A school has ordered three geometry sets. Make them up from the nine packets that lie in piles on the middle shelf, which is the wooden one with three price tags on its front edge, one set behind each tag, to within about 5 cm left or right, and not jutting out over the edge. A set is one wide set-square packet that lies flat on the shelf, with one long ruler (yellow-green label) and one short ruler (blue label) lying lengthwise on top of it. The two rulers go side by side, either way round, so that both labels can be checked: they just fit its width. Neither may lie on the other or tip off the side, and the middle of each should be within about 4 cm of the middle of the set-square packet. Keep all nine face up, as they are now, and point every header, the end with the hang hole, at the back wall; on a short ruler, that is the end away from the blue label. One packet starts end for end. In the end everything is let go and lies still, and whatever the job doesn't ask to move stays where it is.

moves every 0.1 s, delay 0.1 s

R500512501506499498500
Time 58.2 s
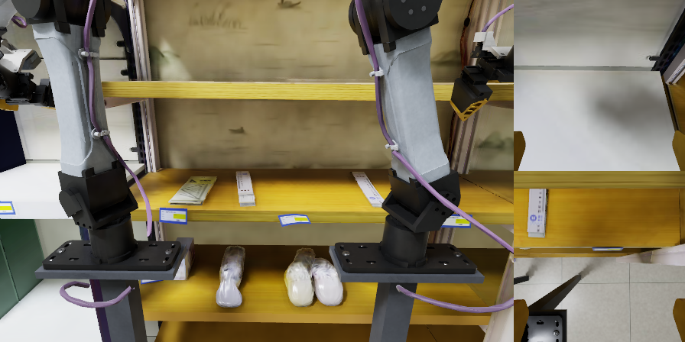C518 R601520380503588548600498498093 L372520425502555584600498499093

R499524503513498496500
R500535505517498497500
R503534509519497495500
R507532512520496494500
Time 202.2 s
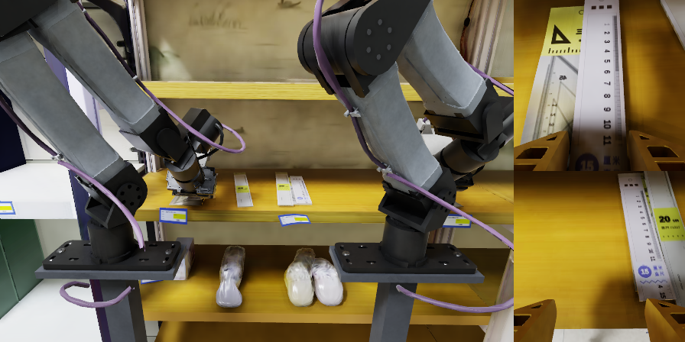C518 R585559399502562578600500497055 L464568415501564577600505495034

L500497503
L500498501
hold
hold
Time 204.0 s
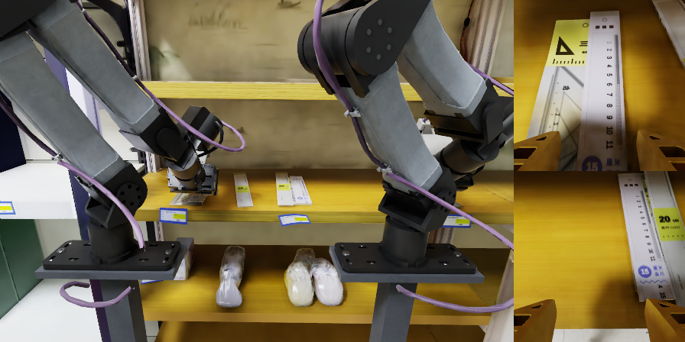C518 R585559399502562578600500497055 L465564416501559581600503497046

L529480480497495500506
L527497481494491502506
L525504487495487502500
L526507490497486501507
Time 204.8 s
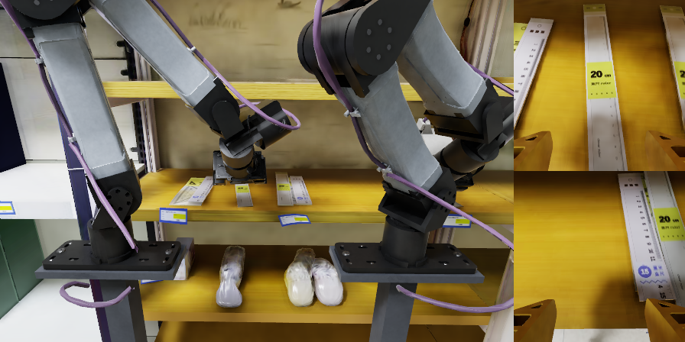C518 R585559399502562578600500497055 L490559410499560580600495504057

L507507495501494499500
L507510495501496500500
L505505497
L501502498500499501500
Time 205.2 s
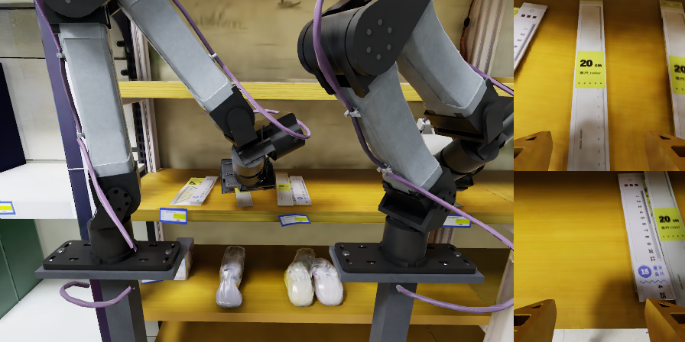C518 R585559399502562578600500497055 L493563409497560580599493509057

L498499499500499502500
L496501498499500503500
L494503498498500504500
L492505497498500505500
L490507496497501506500
L490508495497501506500
L491507495497501506500
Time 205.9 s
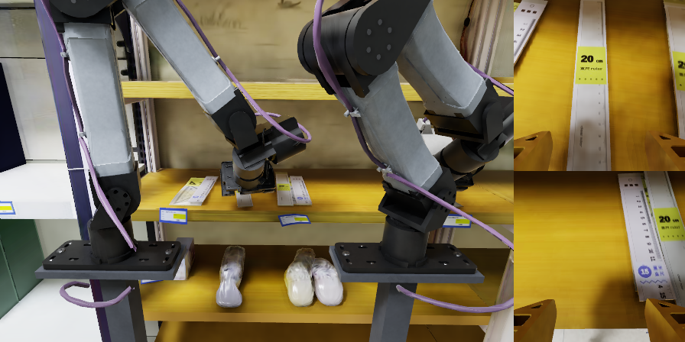C518 R585559399502562578600500497055 L493564408496560580599494510057

L493506496497501505500
L494505497497501505500
L494505496497501505500
L494505497497501505500
L494505497497501505500
L494505497497501505500
L494505497497501505500
L494505497497501505500
L494505497497501504500
L494505497497501504500
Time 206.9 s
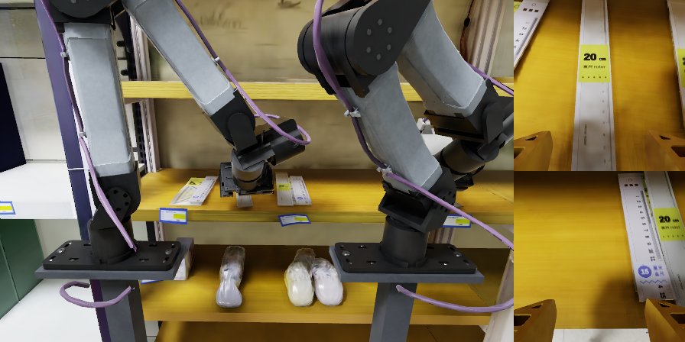C518 R585559399502562578600500497055 L492564408496560580599495509057

L495504497498500503500
L496504497498500503500
L496504497498500503500
L496504497498500503500
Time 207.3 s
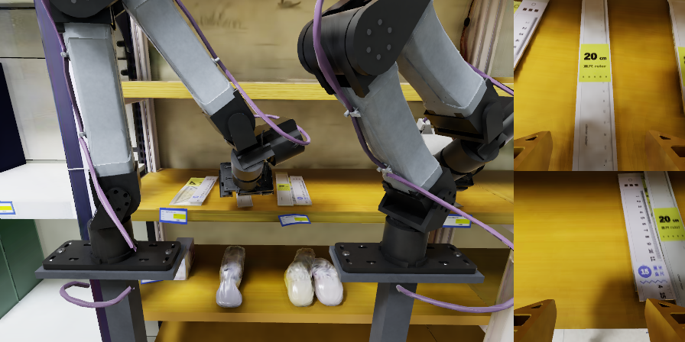C518 R585559399502562578600500497055 L492565408495561579600496509057

L496503497
L496503497
L496502497
L497502497
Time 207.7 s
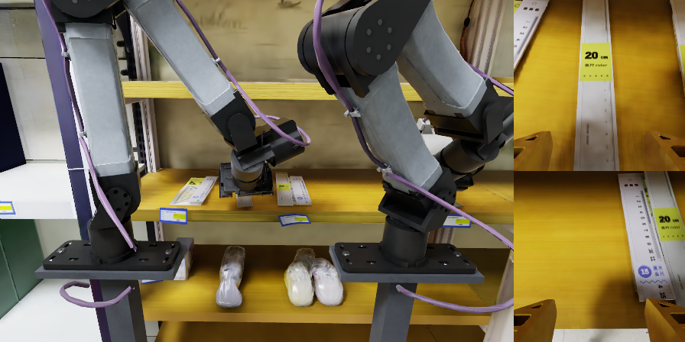C518 R585559399502562578600500497055 L492565408495561579600497509057

L497502498
L497502498
L497502498
L497502498
L497502498
L497502498
L497505506
L497507515
L497510523499499500505
L501509526501500498505
